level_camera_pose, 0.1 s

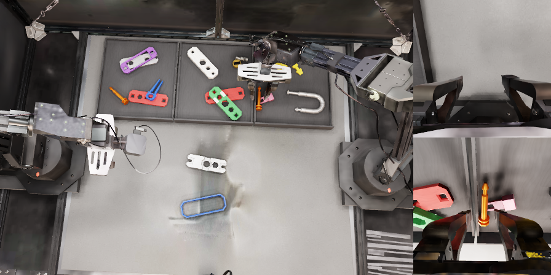R 161 1029 376, -3 95 -31, 100 1 -5, 31. L -256 947 189, -1 100 0, -4 0 -100, 52. Camera 1061, 0 97 23, 100 0 0
R540757344497595469600501495031 L436737297499600500496500400052

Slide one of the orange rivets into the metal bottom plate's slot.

R541758344497595468600501495031
